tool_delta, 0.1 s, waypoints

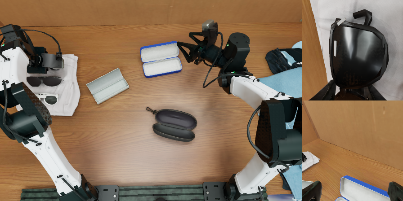R 124 590 453, -76 14 64, 65 23 72, 68. L -449 743 450, -11 91 39, 1 39 -92, 28. Camera 801, 0 94 35, 100 0 0

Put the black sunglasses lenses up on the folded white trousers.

R500500500501500500501 L501499500500500500514
